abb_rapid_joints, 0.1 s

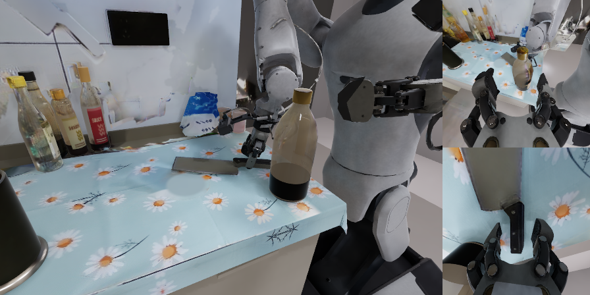R joints 52 -89 -56 -123 143 28 -27, 317 -112 16, 23 -12 -97, -49 -87 0, 66. L joints 92 -47 -117 -135 -9 -42 -64, 293 151 275, 28 -93 -23, -96 -29 0, 83. Camera 651 400 366, -38 -81 -45, -91 41 3
T_ROB_R: MoveAbsJ [51.8,-88.5,-56.4,-123.0,143.5,27.7,-27.1], vmax, fine, tool0;
T_ROB_R: g_MoveTo 65.6;
T_ROB_L: MoveAbsJ [91.9,-47.1,-116.9,-134.6,-9.3,-42.2,-64.0], vmax, fine, tool0;
T_ROB_L: g_MoveTo 83.1;

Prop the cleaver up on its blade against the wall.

T_ROB_R: g_MoveTo 60.9;
T_ROB_L: g_MoveTo 82.9;
